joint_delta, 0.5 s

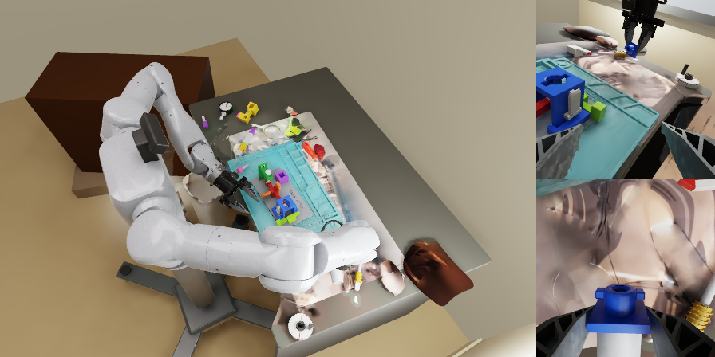R joints 25 -50 -71 -78 64 16 45, 433 -330 64, -1 10 -100, 95 -32 -4, 40. L joints 27 -28 31 -124 -62 -17 12, 280 -15 92, 43 -83 -36, -82 -52 22, 65. Camera 68 -577 1118, 26 51 -82, 89 -45 0

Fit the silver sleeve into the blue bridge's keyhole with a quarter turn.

R487528564542639523592484 L544509479465642403705489
